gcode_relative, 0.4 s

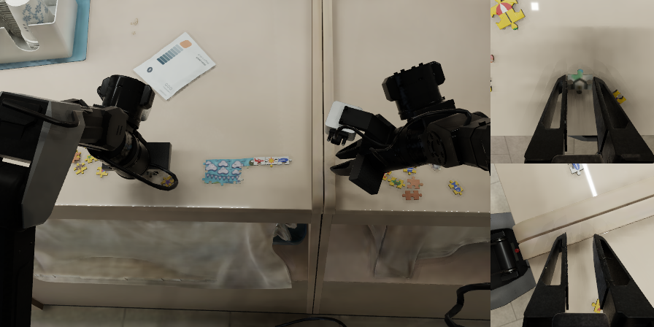R 420 -59 55, 20 61 -77, 95 -31 0, 19. L 419 253 13, 21 0 -98, 2 -100 1, 19. Camera 18 -7 862, 44 11 -89, 7 -99 -8

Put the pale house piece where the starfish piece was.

T1 G91 G1 X0.0 Y0.0 Z0.0 A0.0 B0.0 C0.0 S20.0
T2 G91 G1 X-1.8 Y-0.1 Z10.5 A0.1 B0.3 C0.0 S14.7
